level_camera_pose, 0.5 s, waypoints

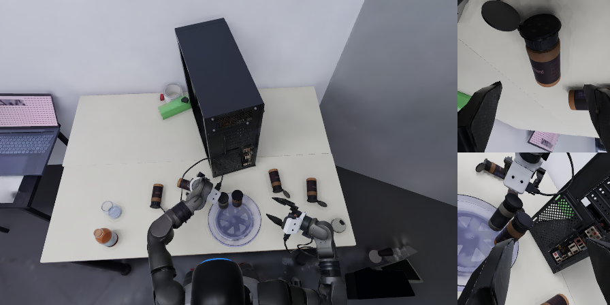R 137 916 281, -84 20 51, 28 -63 72, 54. L -147 1025 404, -31 87 39, -49 21 -85, 70. Camera 1117, -1 88 47, 100 1 0
R534729320416520551528437572054 L463756351469587539451521415070

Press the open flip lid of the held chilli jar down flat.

R534729320416520551529437572054 L457769356474589538460526412064
